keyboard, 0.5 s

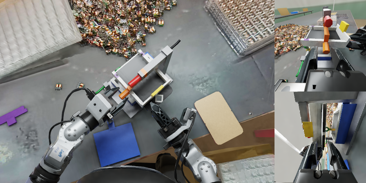R 44 625 141, -61 -10 79, -7 99 8, 25. L -46 612 171, 68 26 68, 68 10 -72, 34. Camera 718, 0 96 28, 100 0 0

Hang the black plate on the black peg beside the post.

R> a2 r1 w2 x1 L> d1 w2
